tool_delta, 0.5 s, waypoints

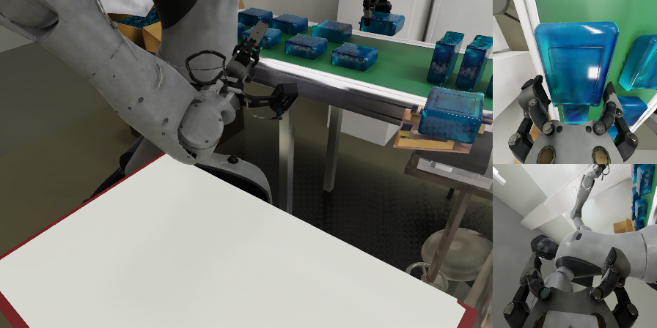R 6 268 742, 46 -34 82, -29 82 50, 119. L 418 415 1302, 17 98 -12, -62 1 -79, 103. Camera 501, -3 61 79, 100 5 0

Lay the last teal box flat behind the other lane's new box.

R501500500500500500501 L491500542500500500459
